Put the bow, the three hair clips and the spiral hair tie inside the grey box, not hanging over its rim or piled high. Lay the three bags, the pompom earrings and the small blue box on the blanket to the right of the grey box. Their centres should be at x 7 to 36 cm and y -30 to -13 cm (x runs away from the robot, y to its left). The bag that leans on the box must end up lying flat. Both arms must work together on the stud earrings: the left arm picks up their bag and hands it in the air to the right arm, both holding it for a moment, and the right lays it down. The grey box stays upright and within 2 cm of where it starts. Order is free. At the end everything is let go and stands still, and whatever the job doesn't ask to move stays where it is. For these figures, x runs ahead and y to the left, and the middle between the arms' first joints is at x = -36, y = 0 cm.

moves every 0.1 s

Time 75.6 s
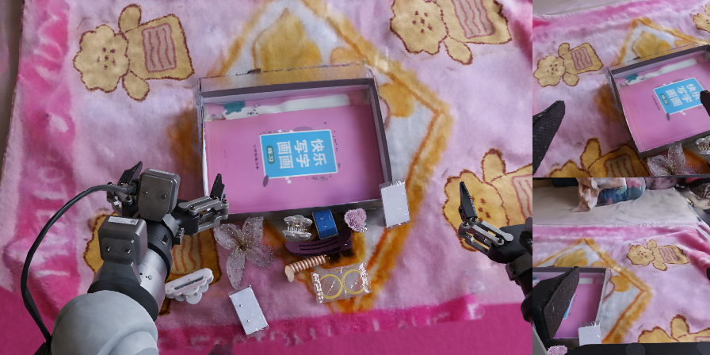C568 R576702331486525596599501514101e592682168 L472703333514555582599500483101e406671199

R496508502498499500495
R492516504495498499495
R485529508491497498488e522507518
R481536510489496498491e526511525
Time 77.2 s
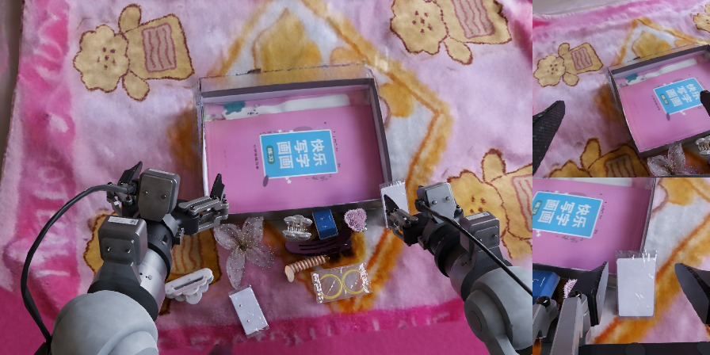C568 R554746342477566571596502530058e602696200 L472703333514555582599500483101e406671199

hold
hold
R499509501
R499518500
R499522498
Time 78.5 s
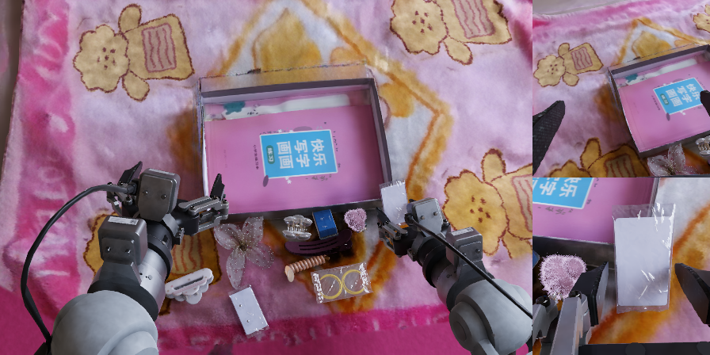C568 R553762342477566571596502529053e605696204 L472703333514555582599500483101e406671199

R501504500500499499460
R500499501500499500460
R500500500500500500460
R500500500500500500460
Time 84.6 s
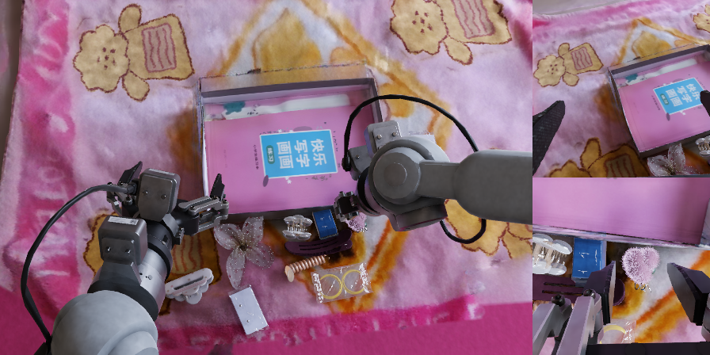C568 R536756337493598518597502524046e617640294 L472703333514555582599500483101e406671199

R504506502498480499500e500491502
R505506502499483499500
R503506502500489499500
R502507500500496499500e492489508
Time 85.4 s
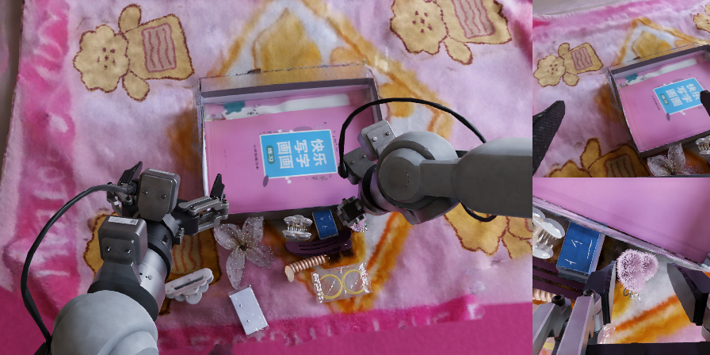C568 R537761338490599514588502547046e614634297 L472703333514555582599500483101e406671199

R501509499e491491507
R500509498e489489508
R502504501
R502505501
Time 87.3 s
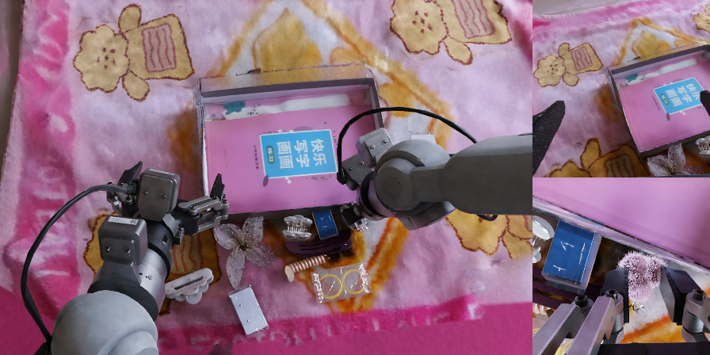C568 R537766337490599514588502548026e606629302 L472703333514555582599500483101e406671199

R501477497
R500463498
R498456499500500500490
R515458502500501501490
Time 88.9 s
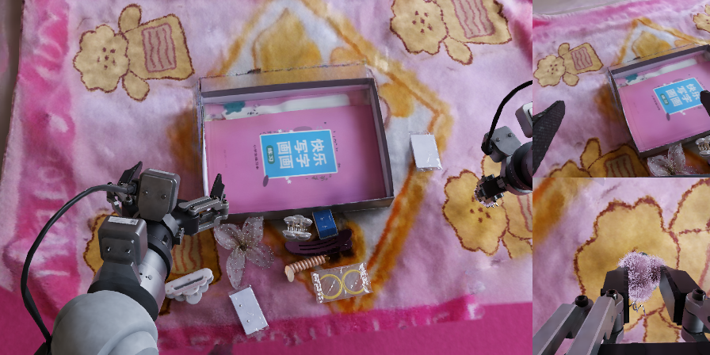C568 R589759343492599515593502536026e633614286 L472703333514555582599500483101e406671199

R501522498
R501516501e491506509
R500515500e490505509
R502510499
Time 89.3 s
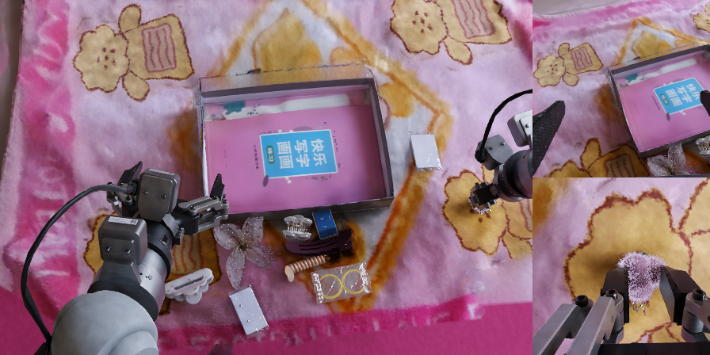C568 R589765344492598515593502536026e630617289 L472703333514555582599500483101e406671199

R502504499
hold
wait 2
R499500500500500500526
R499500500500500500526
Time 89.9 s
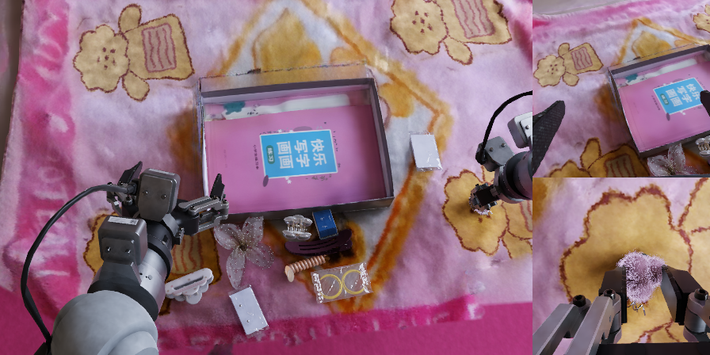C568 R590766344492599515593502536036e630618289 L472703333514555582599500483101e406671199

R500499500500500500522
R500499500500500500507
R500487500
R500475499e503479496
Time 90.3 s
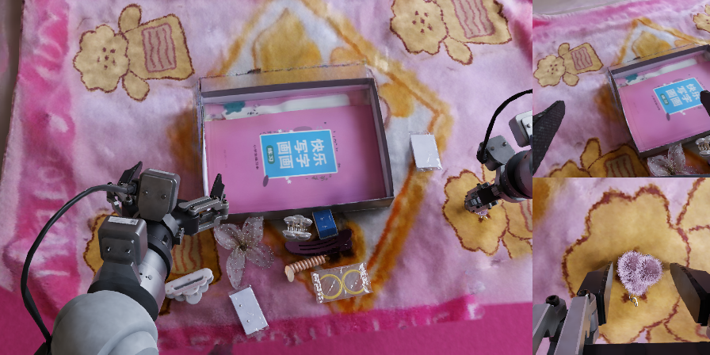C568 R590763343492599515593502536051e630615288 L472703333514555582599500483101e406671199

R493460500501501501500e507470492
R486452498502502501500
R465465496502502501500
R447481494502501501500
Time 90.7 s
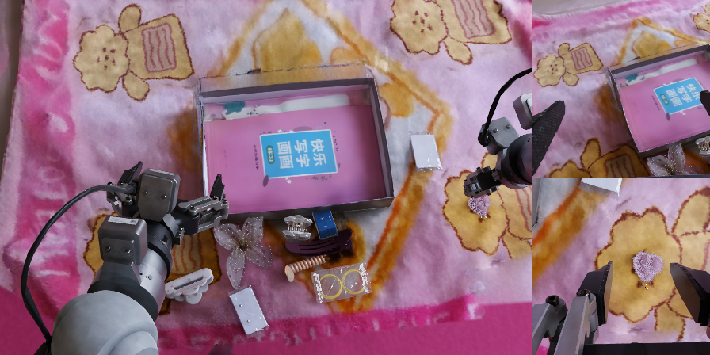C568 R585749344493598518595501532051e633606286 L472703333514555582599500483101e406671199

R436494490502501502500
R438499489
R439501488501501501496
R439500491502502501500e479521517
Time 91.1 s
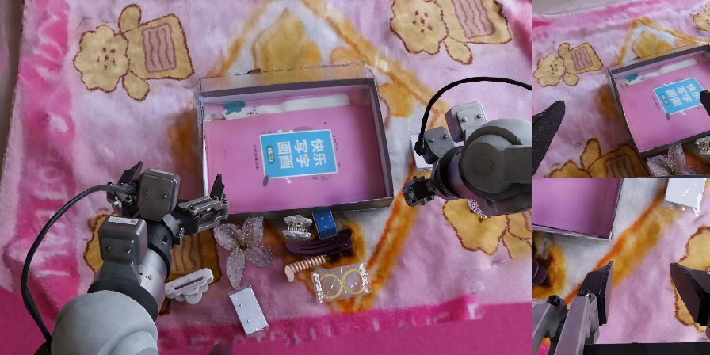C568 R559747340493597521596501529049e622609294 L472703333514555582599500483101e406671199

R439501490502502501495e479525516
R438501489501502502500
R439504490501502502500
R443508492502502502500
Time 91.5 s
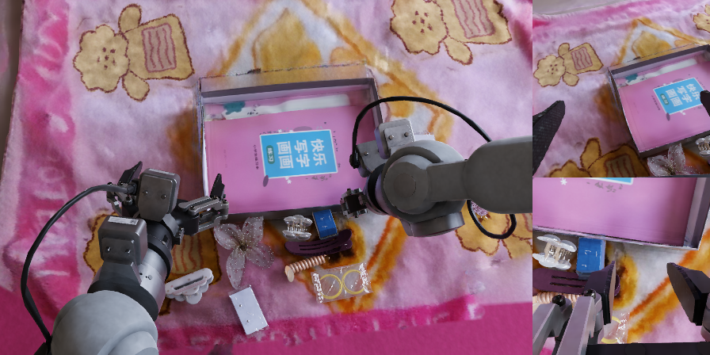C568 R535748336492597524597502525046e611618301 L472703333514555582599500483101e406671199

R456513493e474529511
R468514495501501500500e481529506
R484509498
R493503499
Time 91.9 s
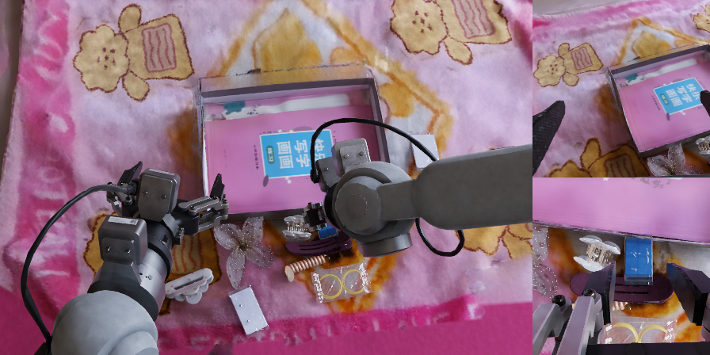C568 R524752333492596525597502524046e603626303 L472703333514555582599500483101e406671199

R501500502
hold
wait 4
R500503501
R501506501
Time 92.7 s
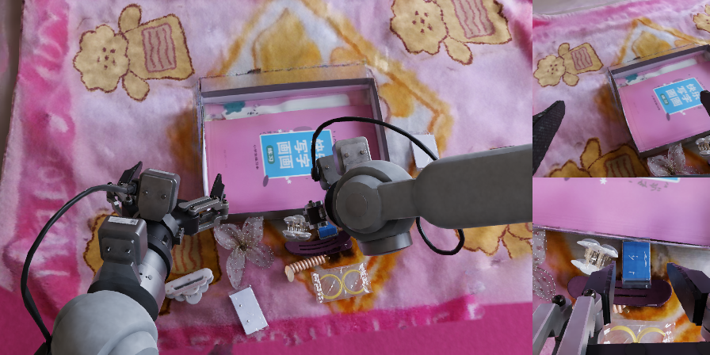C568 R524752334492596526597502524046e603627303 L472703333514555582599500483101e406671199

R501508501
R501508500500501500500
R500508500
R500507500
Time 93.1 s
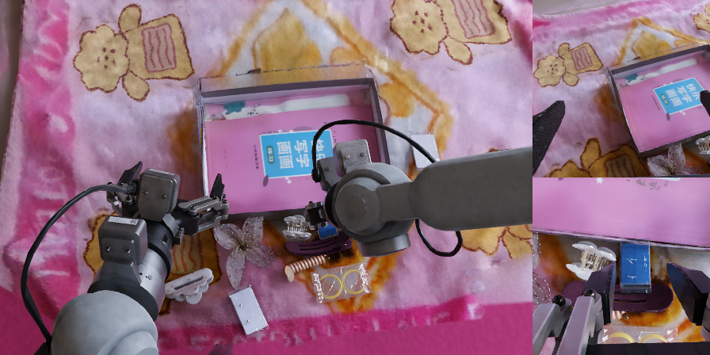C568 R525755335492596526597502523046e603629303 L472703333514555582599500483101e406671199

R500507500e503510497
R501508500e503512497
R500509498
R500508500
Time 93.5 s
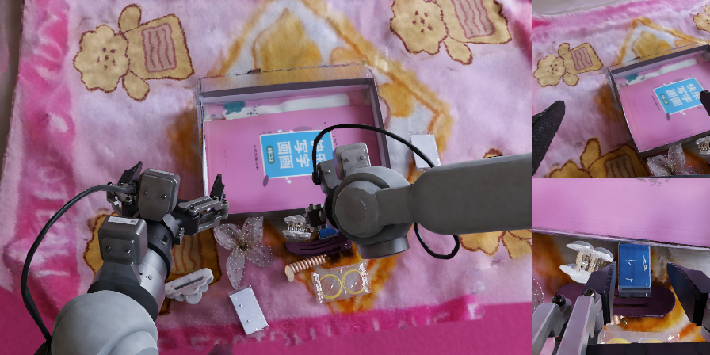C568 R525758335492596526597502523046e603632303 L472703333514555582599500483101e406671199

R499505500
R499505499
R500507499
R500509499
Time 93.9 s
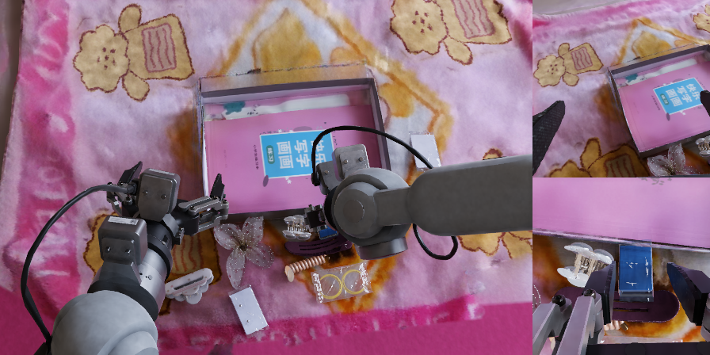C568 R525760336492596526597502523046e603634302 L472703333514555582599500483101e406671199

R500507499e502510497
R499507498e502511496
R499508498
R500508499
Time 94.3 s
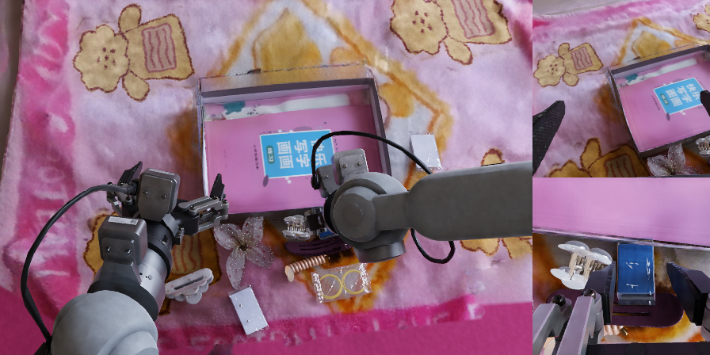C568 R525763335492596526597502523046e603637302 L472703333514555582599500483101e406671199

R500507500
R500504499500501500460
R500502498500501500460
R499500498499500500465
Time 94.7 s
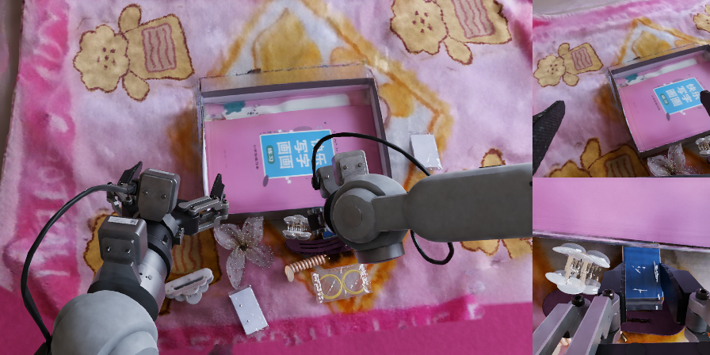C568 R525764336492596527598502522029e603638301 L472703333514555582599500483101e406671199

R499500498499499500471
R499500498500500500471e503504498
R499500499500500500471e503505498
R498501497
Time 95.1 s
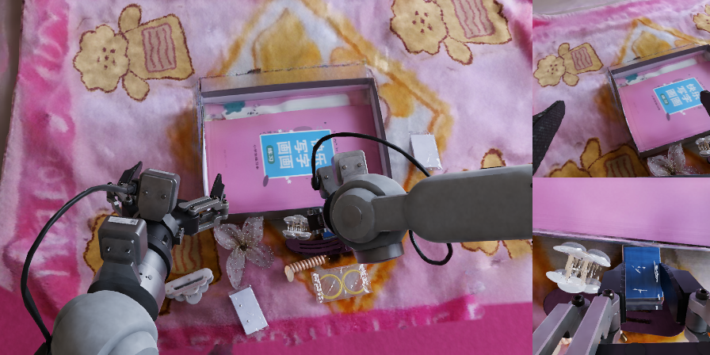C568 R525764336492596526598502522029e603639301 L472703333514555582599500483101e406671199

R499500498
hold
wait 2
R499489498
R499478496
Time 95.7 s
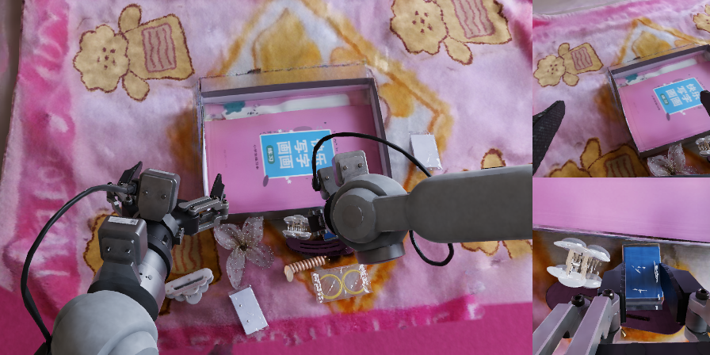C568 R526762335493596526598501522029e605637301 L472703333514555582599500483101e406671199

R498464499501496502490
R498457499502493502490
R510458512504490502490e531477489
R519462522505488503490e537478483
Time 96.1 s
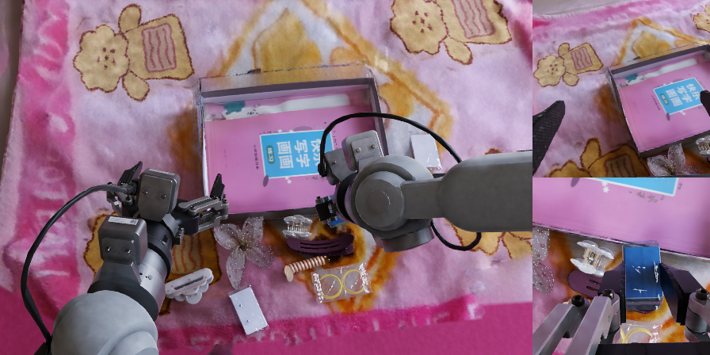C568 R528747337487595528594503533029e613629299 L472703333514555582599500483101e406671199

R534478533504489503490
R537491538504488503490
R544500541505489502490
R546501542505490502490
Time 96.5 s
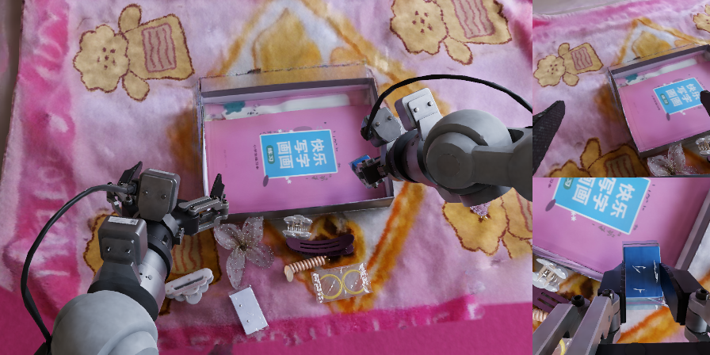C568 R540743352476592531586506550029e625623292 L472703333514555582599500483101e406671199

R545500542504490502490
R547500543504490502490
R547500544505489502490
R548501544505490502490
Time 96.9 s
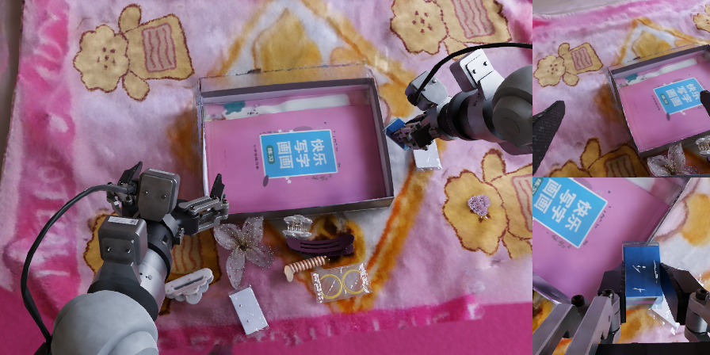C568 R555743368466589530575507565029e629621290 L472703333514555582599500483101e406671199

R548501544505490501490
R548502545505490501490
R540518538505489502490
R535535530505490501490
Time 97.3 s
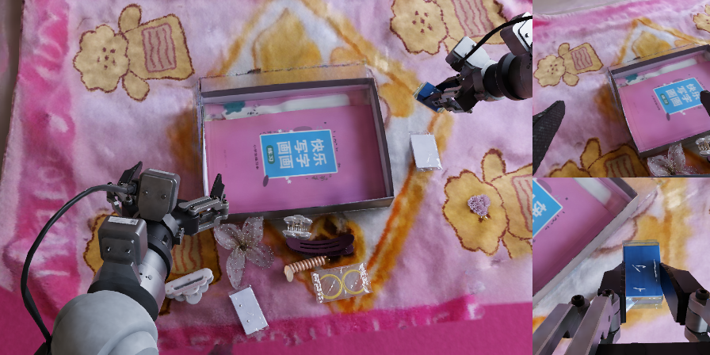C568 R569746384456585530562504578029e625625292 L472703333514555582599500483101e406671199

R523546514503491500490
R512544505503492501490e480545504
R506532502502496500490e486535500
R505522502
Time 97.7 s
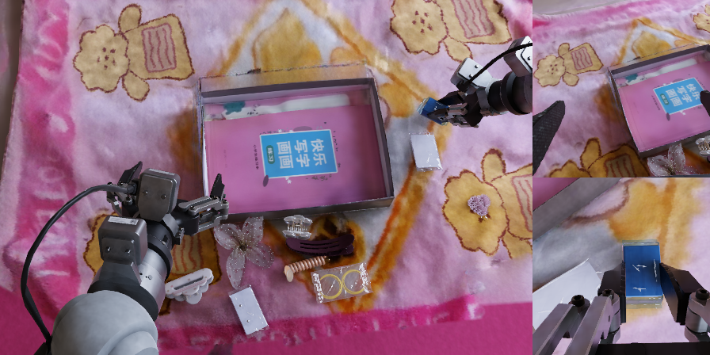C568 R573761386453584528555502583029e617639294 L472703333514555582599500483101e406671199

R500513503
R499513502
R500509500
R501503501
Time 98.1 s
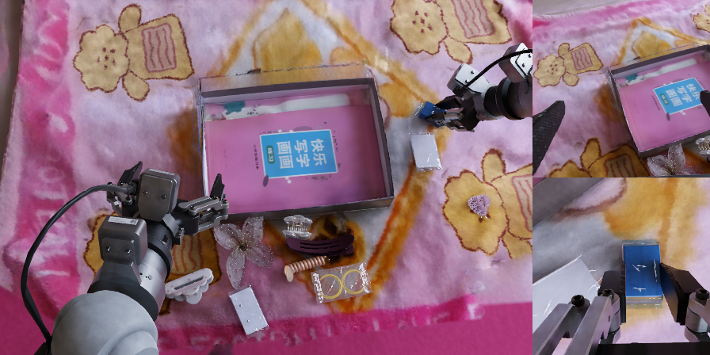C568 R573765386453584529555502583029e614643294 L472703333514555582599500483101e406671199

hold
hold
R498500500
R498500500
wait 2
R499499500500499501518
R499499500500499501518
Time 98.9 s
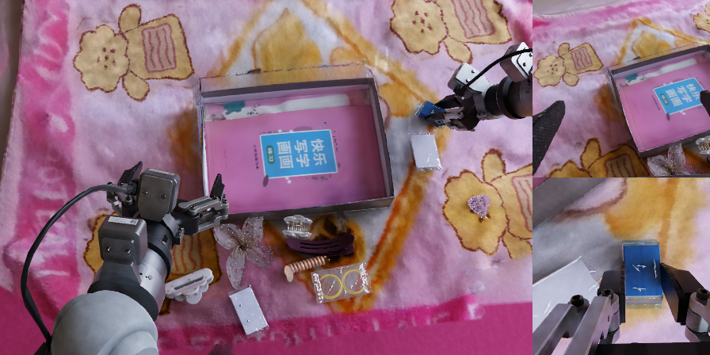C568 R573765386453583528555502584036e614643294 L472703333514555582599500483101e406671199

R501500501500500500516
R500500501500500500505
R500488500
R500475500
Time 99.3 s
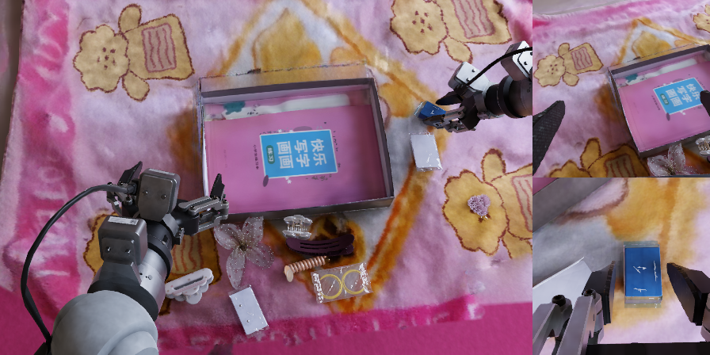C568 R573762386453583528555503584046e616641294 L472703333514555582599500483101e406671199

R497458496501496499500
R491450489500491498500
R479464471499488498500
R470481458500487498500e522478487
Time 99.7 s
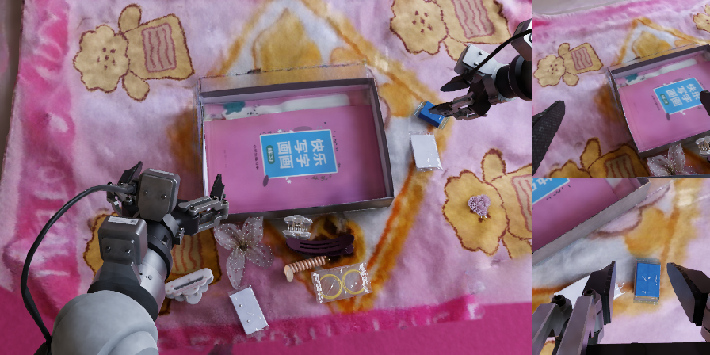C568 R570747380453585524545500589046e624627292 L472703333514555582599500483101e406671199

R465497445498486498505e520489486
R462498446498486500505
R462497449499486499507
R466499448499487498500
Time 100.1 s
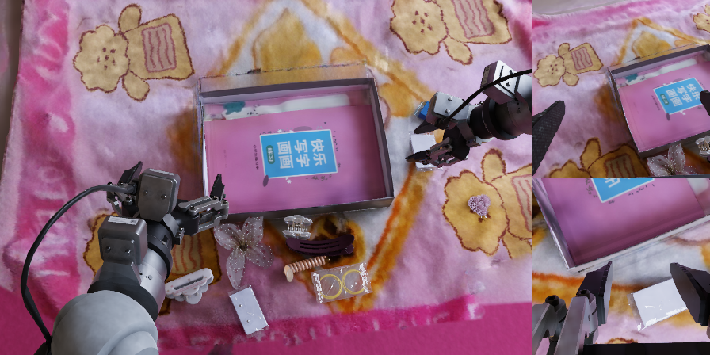C568 R557747359451586513527500596052e630623288 L472703333514555582599500483101e406671199

R467499447499487498505
R467499447499487498500e507498493
R468499447499487498505e506501494
R466499447499487499500
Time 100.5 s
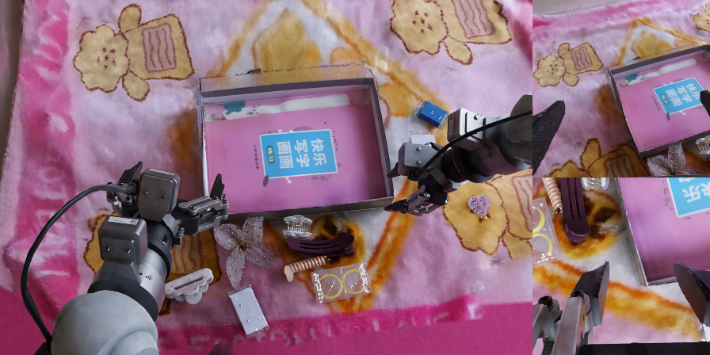C568 R545747338453588504510500600057e632622287 L472703333514555582599500483101e406671199

R466499447499486499505
R467500447499486498500
R469510450499487498505
R471519452499487498500e488517509
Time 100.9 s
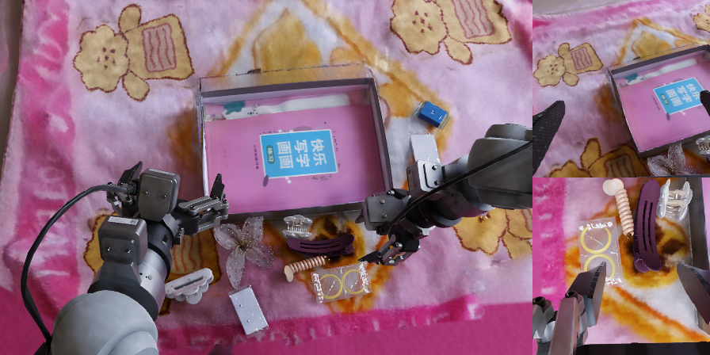C568 R534748321455589497493500600061e629621289 L472703333514555582599500483101e406671199

R481525463498490498500e488522507
R486524475498492499500
R494514491500496499500
R500505498
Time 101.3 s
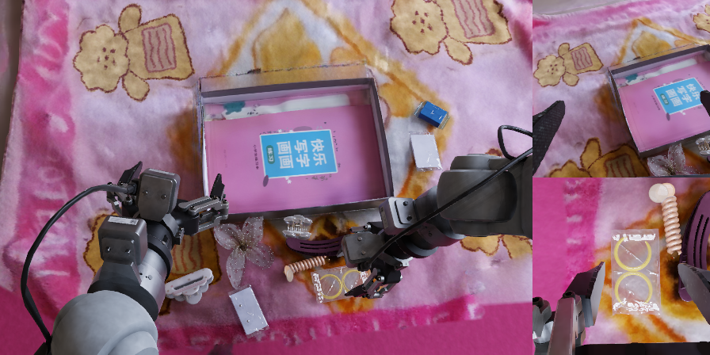C568 R528757310457590490482502598063e625628292 L472703333514555582599500483101e406671199

R502501500
hold
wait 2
R501503499
R501506499
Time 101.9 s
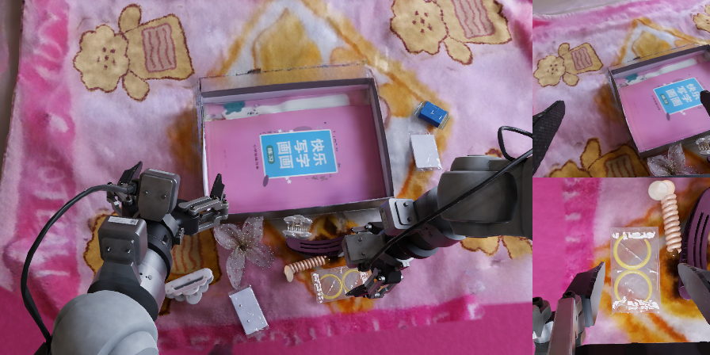C568 R528757310458590491482502598063e625628292 L472703333514555582599500483101e406671199

R501506499
R501507499
R501507500
R501507499
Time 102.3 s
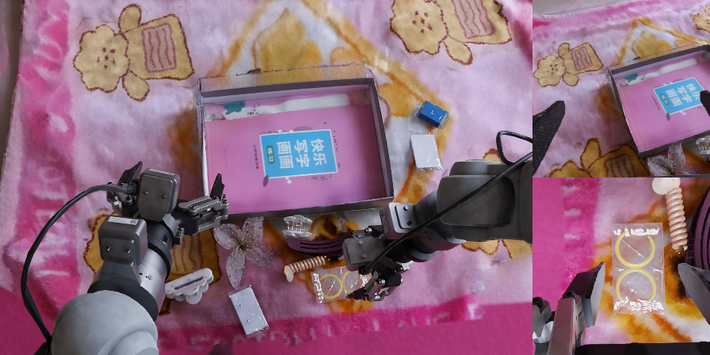C568 R529760310458590490482502598063e624630292 L472703333514555582599500483101e406671199

R501507499
R500507499
R500507499
R500507500
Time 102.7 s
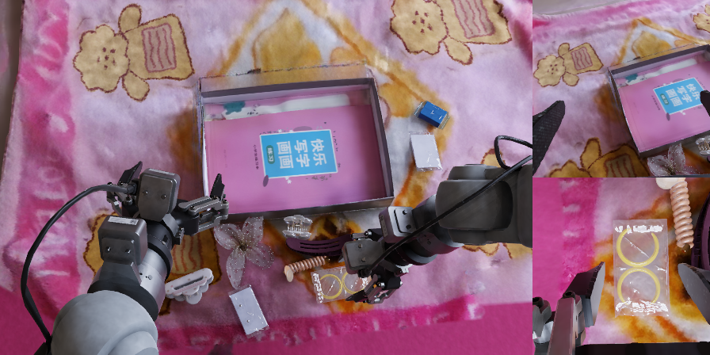C568 R529762309458590490482502598063e624631292 L472703333514555582599500483101e406671199

R500507501
R500506501
R500506500
R500507500
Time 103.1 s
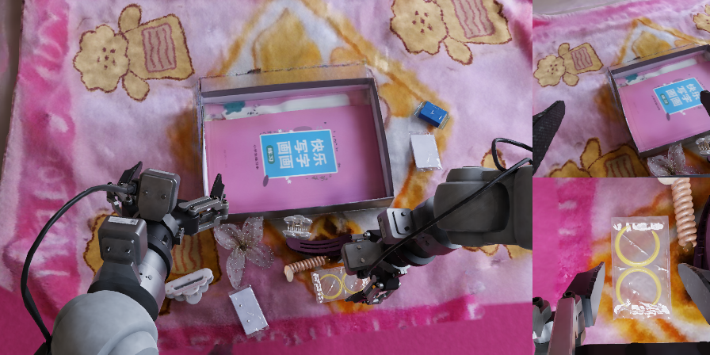C568 R529764309458590491482502598063e623632292 L472703333514555582599500483101e406671199

R501506500
R501506500
R500507501
R500505500
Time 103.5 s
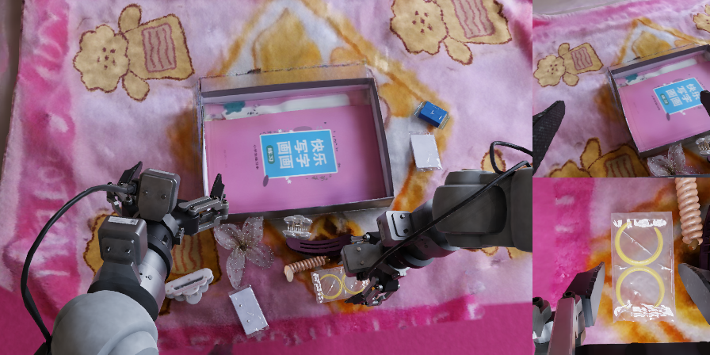C568 R529766309458590490482502598063e622634292 L472703333514555582599500483101e406671199

R500506500
R500507501
R500506500
R500500500
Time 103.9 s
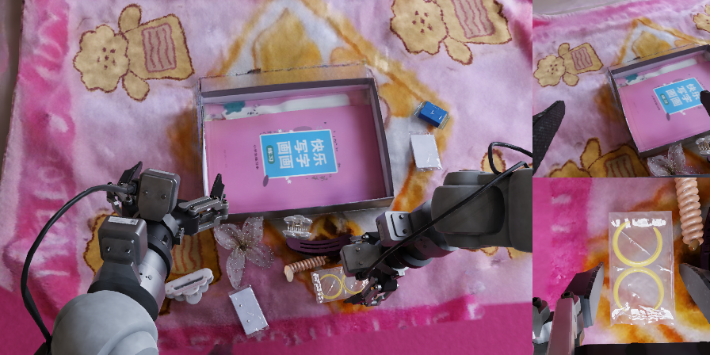C568 R529767310457590490482502598065e622635292 L472703333514555582599500483101e406671199

R500500500
hold
hold
R500500500500500500460
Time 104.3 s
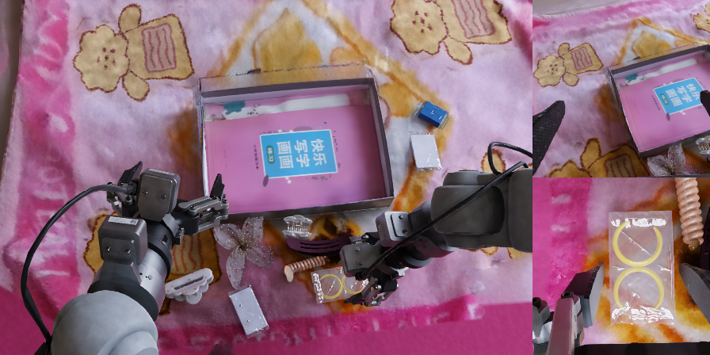C568 R528767309458590490482502598060e622635292 L472703333514555582599500483101e406671199

R500499500500500500460
R500500501500500500460
R501500502500500500460
R501500502501500500460
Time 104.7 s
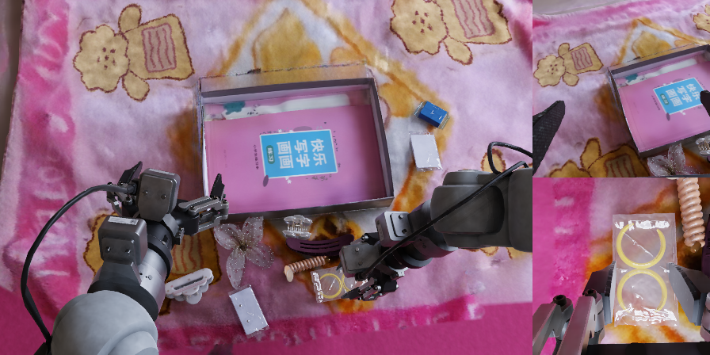C568 R528767309457590490482502598045e622634292 L472703333514555582599500483101e406671199

R501500502501500500460
hold
hold
hold
R501489500
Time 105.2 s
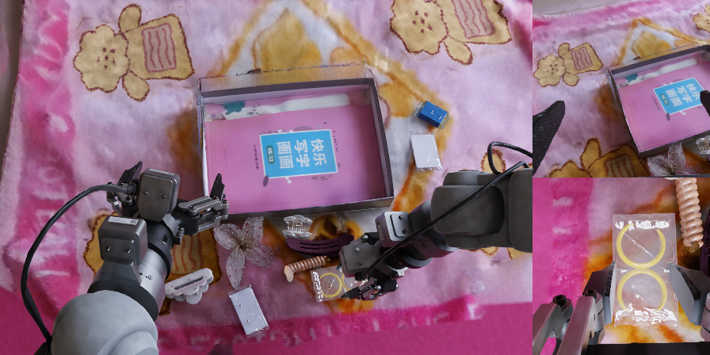C568 R528767309457590490482502598045e622634292 L472703333514555582599500483101e406671199

R501478500
R499464501500503500490
R498457501500505501490
R508457511500507501490
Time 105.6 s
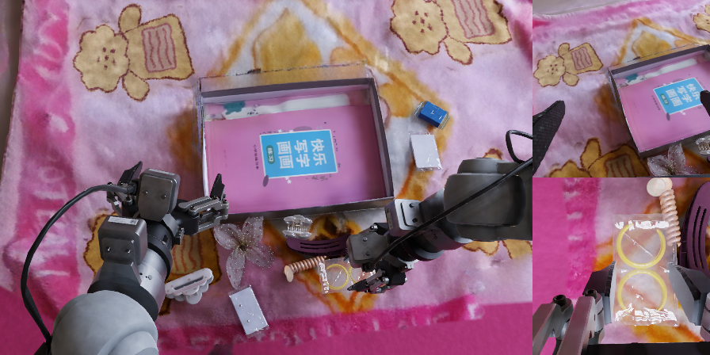C568 R530755310458590492486502599045e627627290 L472703333514555582599500483101e406671199

R520461521500510501490e526484478
R532477534500511501490e524492478
R536491537500511501490
R541499541501511500490
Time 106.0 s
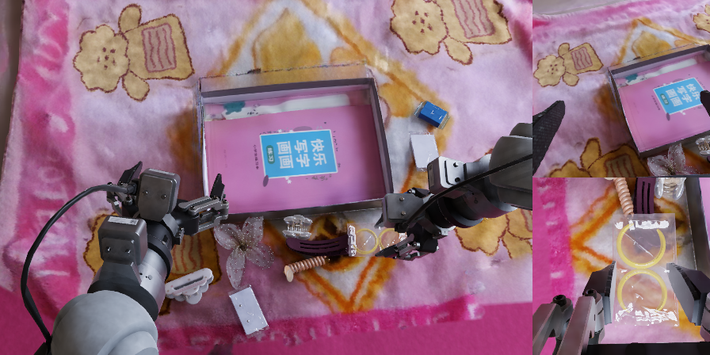C568 R543746323456590498502503600045e636623282 L472703333514555582599500483101e406671199

R542499542501511500490
R542499542500512500490
R543499543500512499490
R543499543501512499490e506507492
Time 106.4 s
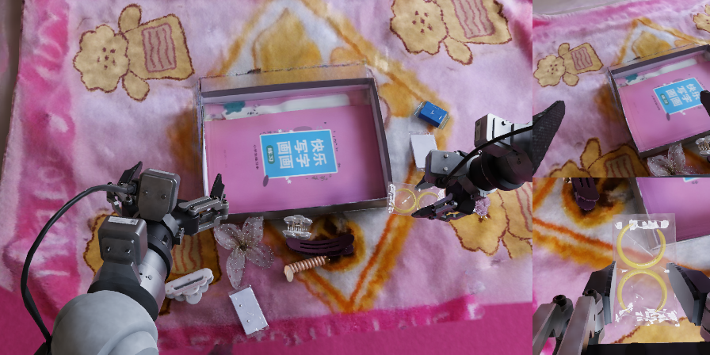C568 R557746337457590504515503599045e639622279 L472703333514555582599500483101e406671199

R543499543501511500490e505509493
R543500541500512500490
R544500541500512500490
R543500541500511500490
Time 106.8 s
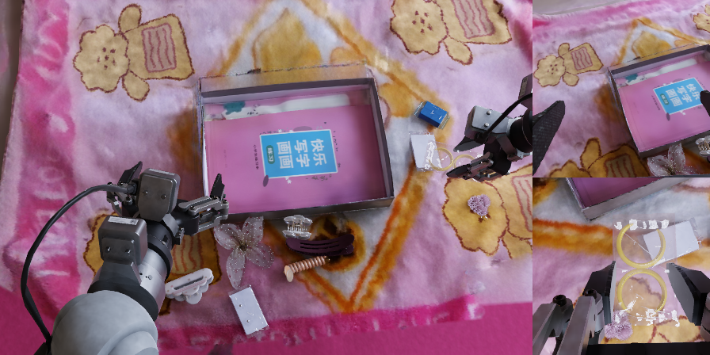C568 R575746355458590512532503595045e640625278 L472703333514555582599500483101e406671199

R544501541500511500490
R539514537501512500490
R535527533501512500490e488527508
R519538516499510499490e488531506
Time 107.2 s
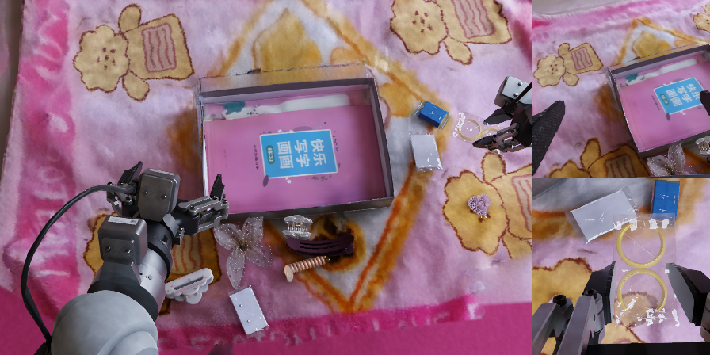C568 R589752369461590518546502589045e636631281 L472703333514555582599500483101e406671199

R508540507500509500490
R500530500500505501490
R501522498
R501514502
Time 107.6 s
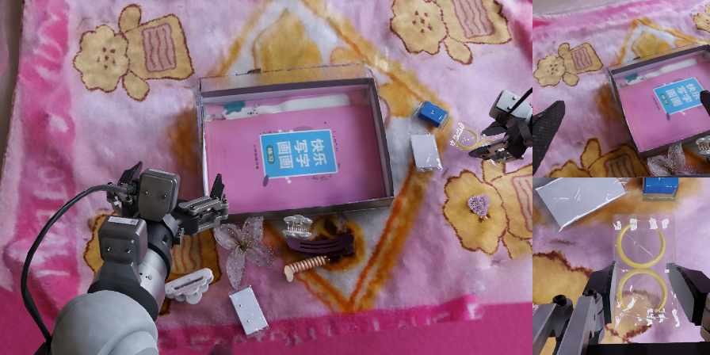C568 R590763370462590520551502586045e633639282 L472703333514555582599500483101e406671199

R499513502
R499509501
R499503501
hold
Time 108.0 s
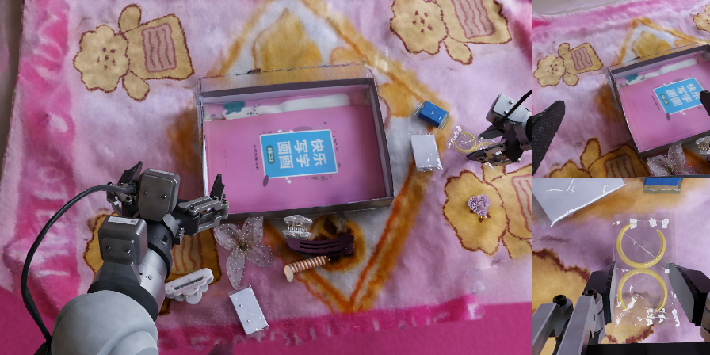C568 R590766370462590520552502586045e631641283 L472703333514555582599500483101e406671199

R498499501
R498499501
R498499501
R498499501
R498499501
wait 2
R499499500500500500522 L501502499500503501500
R499499500500500500522 L502505497500506501500
R500499500500500500520 L501511495500513503500e464455513
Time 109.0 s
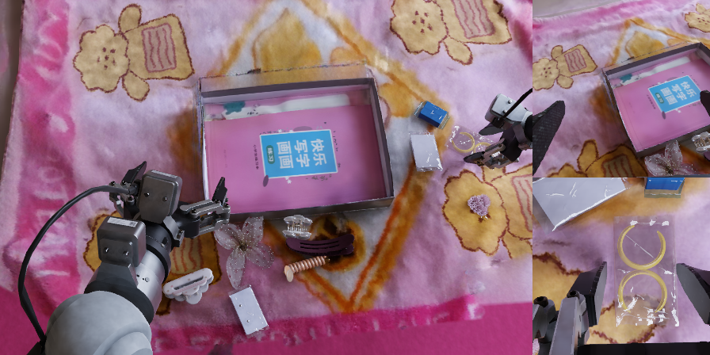C568 R590766370462590521551502586060e631641283 L474703333518555582598500479101e404669200

R501499501500500500506 L502516492499518504500e456440519
R501489500 L500522490499522506493
R501479501 L502524488499525505493
R499463500501497501500 L499525489499525506491
